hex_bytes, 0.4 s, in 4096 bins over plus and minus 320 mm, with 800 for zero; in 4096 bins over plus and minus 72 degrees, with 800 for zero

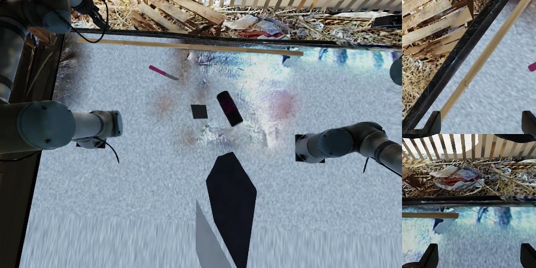R 629 666 498, 1 86 50, 100 2 -4, 87. L -415 835 651, 17 96 22, 54 10 -83, 88. Camera 1109, 0 98 18, 100 0 0

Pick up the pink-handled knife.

8008008008008008000069AEADEB30729758B9F000
